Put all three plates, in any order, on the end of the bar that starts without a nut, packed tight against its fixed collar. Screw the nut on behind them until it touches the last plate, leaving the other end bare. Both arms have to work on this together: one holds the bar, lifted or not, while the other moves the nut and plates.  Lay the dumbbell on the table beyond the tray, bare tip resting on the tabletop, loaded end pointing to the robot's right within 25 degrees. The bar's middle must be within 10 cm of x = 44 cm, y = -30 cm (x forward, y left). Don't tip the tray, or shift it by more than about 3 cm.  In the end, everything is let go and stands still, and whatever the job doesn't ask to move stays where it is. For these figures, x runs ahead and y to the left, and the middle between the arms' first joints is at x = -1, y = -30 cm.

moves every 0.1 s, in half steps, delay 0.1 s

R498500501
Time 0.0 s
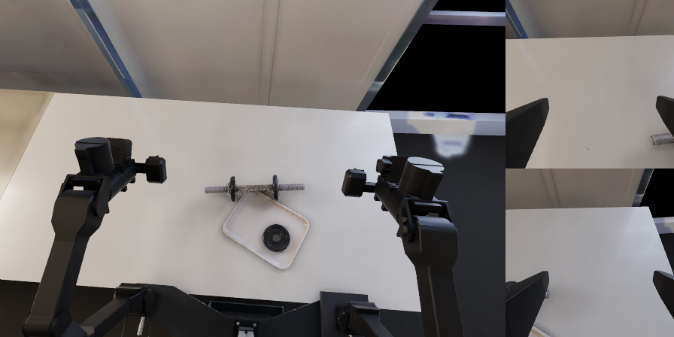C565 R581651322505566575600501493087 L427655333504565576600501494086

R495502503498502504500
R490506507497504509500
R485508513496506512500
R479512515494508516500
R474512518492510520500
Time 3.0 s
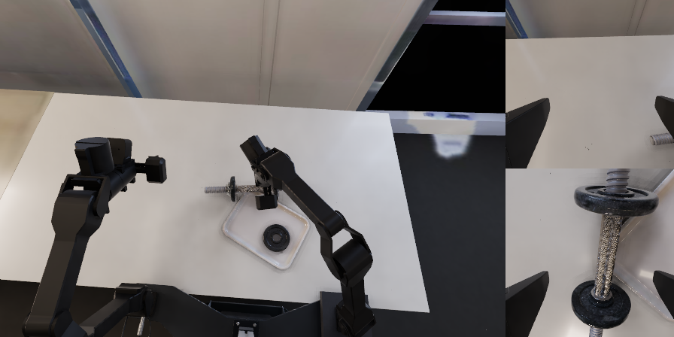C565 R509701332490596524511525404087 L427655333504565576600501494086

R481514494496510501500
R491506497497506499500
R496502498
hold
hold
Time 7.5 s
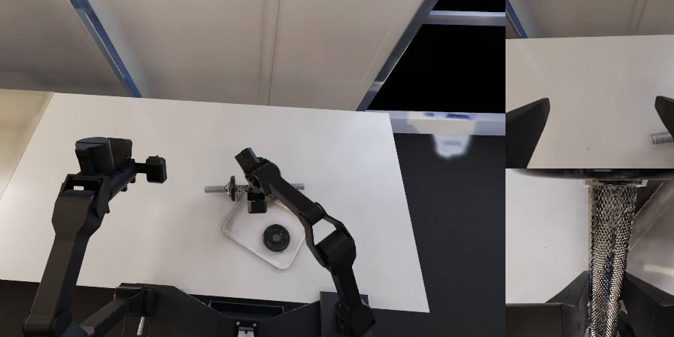C565 R504722335488596523505524403021 L427656333504565576600501494086

L516510509493494483500
L521516510491492480500
L527518511486488476500
L531520513483486473500
L534524513481484469500
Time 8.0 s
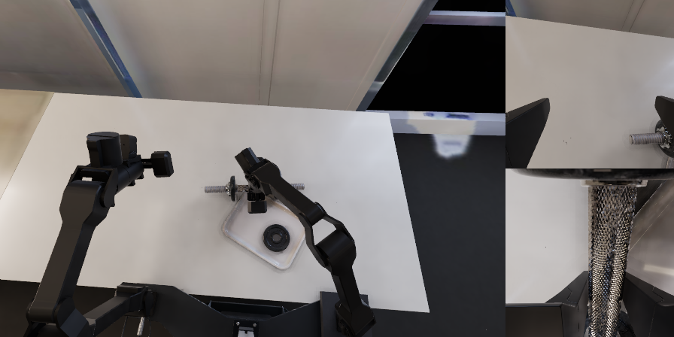C565 R504722335488596523505524403021 L432659335509571570599485502086

L538528513480482468500
L541530513476478466500
L545534512473476465500
L548534510472474466500
L550536509469472466500
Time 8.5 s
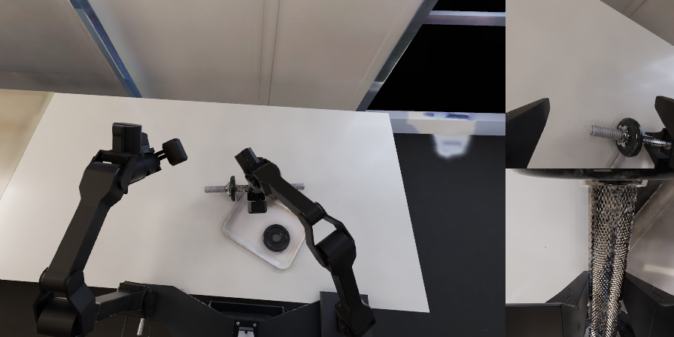C565 R504722335488596523505524403021 L442668338518580557588461526086

L552538508467470467500
L553540507466468468500
L551542503464466469500
L553540500463464472500
L555542498463464475500
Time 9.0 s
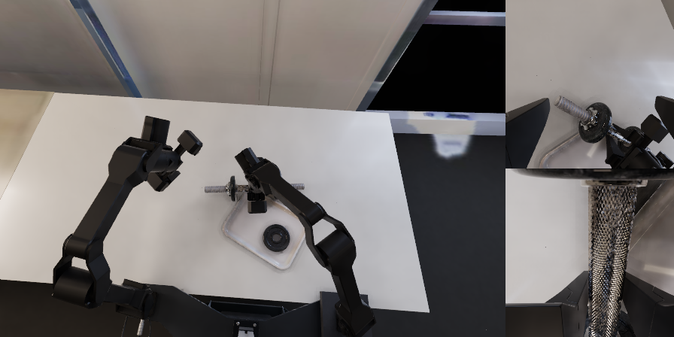C565 R504722335488596523505524403021 L455678339527588539564453561086

L552540498462462477500
L550542495462462480500
L548540491463464485500
L545540491465466488500
L542536490466468490500
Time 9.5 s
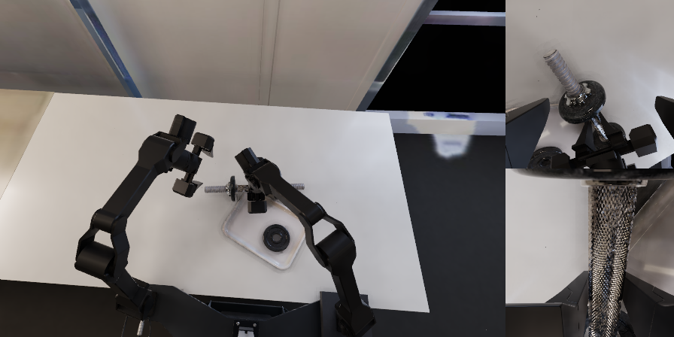C565 R504722335488596523505524403021 L468689337532593519532471590086

L541534489467468491500
L536530489471470493500
L531530488473472497500
L526526489476476497500
L523522491480478499500
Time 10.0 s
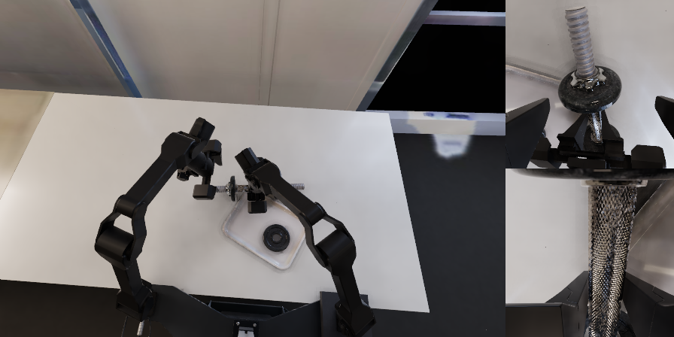C565 R504722335488596523505524403021 L477697334533594503506494600086

L520516494486484500500
L514510495490488500500
L508506497494494499500
hold
hold
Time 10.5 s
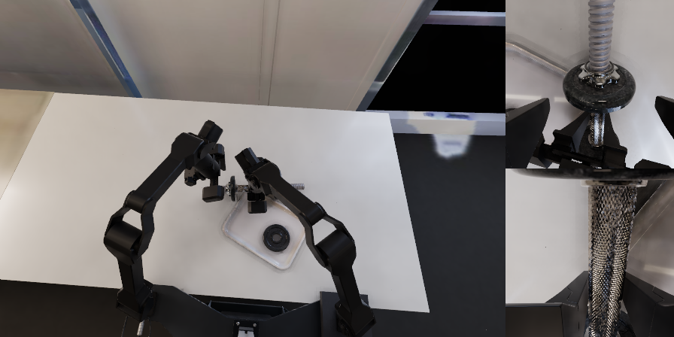C565 R504722335488596523505524403021 L480700332533594497496505600086

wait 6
L502512499500500500479
L504524499500500500479
L504532499498500501490
L506530501498500501510
L503530501
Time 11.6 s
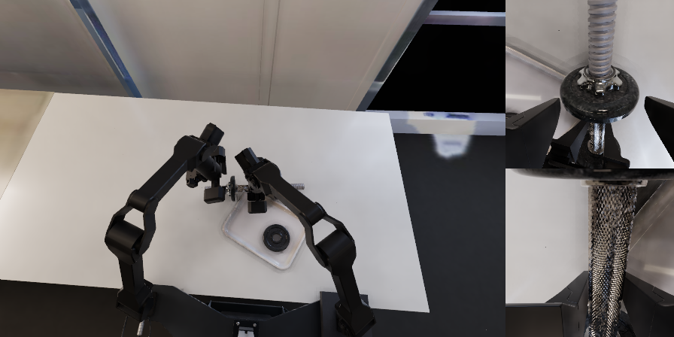C565 R504722335488596523505524403021 L481705332533594497495505600067

L503528501
L504530499
L506530501
L504530499
L504532499
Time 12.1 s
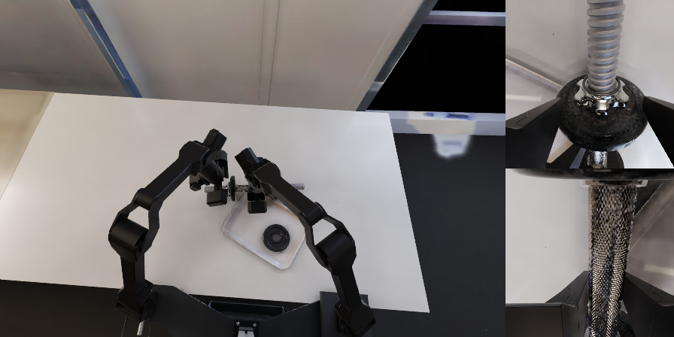C565 R504722335488596523505524403021 L482712332533594497495505600065

L504530499
L503528501
L503514491500502500489
L502500482500502500489
L501508484
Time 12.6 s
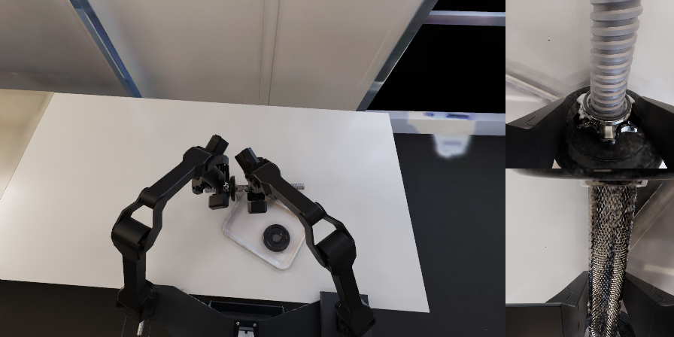C565 R504722335488596523505524403021 L483717331533594497496505600055

L500522493
L499530496
L499534496
L501534497
L501532497
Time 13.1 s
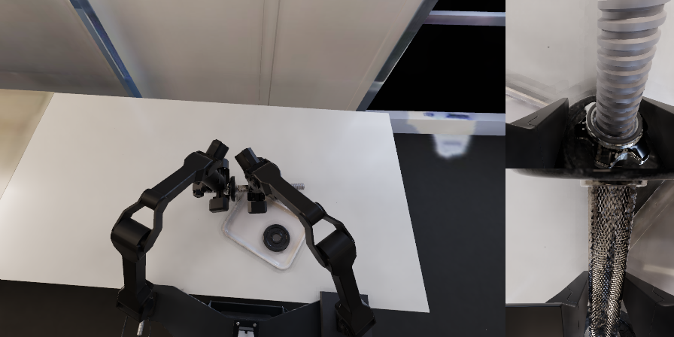C565 R504722335487597523505524403021 L483722330533594497496504600055

L501524497
L500512510
L499504523
L499500530
L499500523
